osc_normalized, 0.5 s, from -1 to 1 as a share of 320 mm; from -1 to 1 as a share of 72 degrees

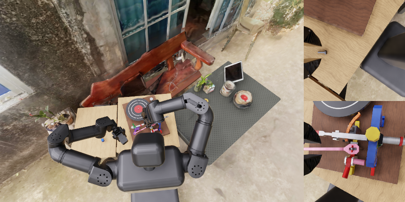R 316 5 197, -6 16 -99, -93 -37 0, 20. L 263 211 68, -11 -9 -99, -56 83 -1, 22. Camera -93 -20 1300, 49 -3 -87, -9 -100 -2

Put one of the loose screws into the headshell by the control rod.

[0.000, 0.000, 0.000, 0.000, 0.000, 0.000, 0.56, -0.037, -0.027, -0.066, 0.004, 0.010, 0.029, 0.37]
